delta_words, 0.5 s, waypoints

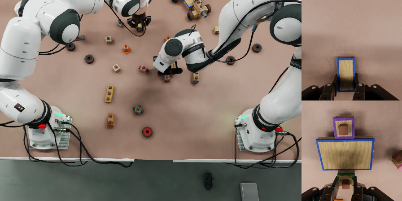R 75 1078 592, -4 94 34, -99 0 -12, 30. L -67 1113 819, 0 100 0, 99 0 16, 31. Camera 1123, 0 95 31, 100 0 0

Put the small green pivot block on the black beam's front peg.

R left 1 down 5 tipaway 0 close 30 L right 0 close 31
